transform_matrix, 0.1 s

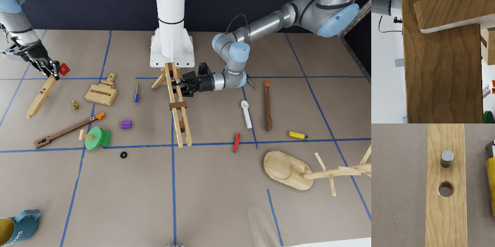R 240 -589 64, 25 -4 -97, -18 -98 -1, 31. L 381 6 150, 15 -99 2, 11 0 -99, 45. Camera 807 5 703, -41 7 -91, 6 100 5
right matrix: 0.951 -0.184 0.250 0.240 -0.180 -0.983 -0.039 -0.589 0.252 -0.008 -0.968 0.064; gripper: 0.031
left matrix: -0.983 0.105 0.148 0.381 -0.149 -0.002 -0.989 0.006 -0.104 -0.994 0.017 0.150; gripper: 0.045

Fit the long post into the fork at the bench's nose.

right matrix: 0.948 -0.180 0.263 0.245 -0.175 -0.984 -0.044 -0.591 0.266 -0.005 -0.964 0.066; gripper: 0.000
left matrix: -0.984 0.104 0.148 0.381 -0.149 -0.002 -0.989 0.006 -0.102 -0.995 0.017 0.150; gripper: 0.005
